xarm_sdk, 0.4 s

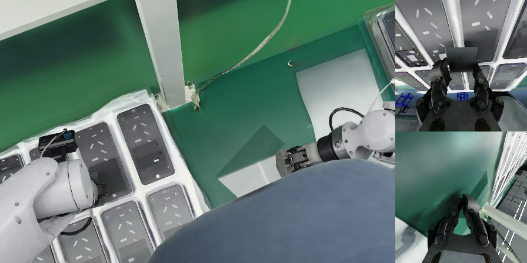R 234 -182 10, 9 70 -71, 15 69 71, 0. L 323 208 59, 2 2 -100, -14 -99 -3, 52. Camera 188 24 1068, 17 -7 -98, -38 -93 0
right.set_servo_cartesian([233.7, -182.4, 9.6, 134.9, -2.7, 170.3])
right.set_gripper_position(0)
left.set_servo_cartesian([322.6, 208.2, 58.7, -178.5, -1.2, -8.2])
left.set_gripper_position(366)

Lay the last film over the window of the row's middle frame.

right.set_servo_cartesian([226.8, -186.2, 1.8, 136.3, -3.4, 170.3])
left.set_servo_cartesian([330.7, 238.5, 56.3, -179.1, -1.5, -3.4])
left.set_gripper_position(330)
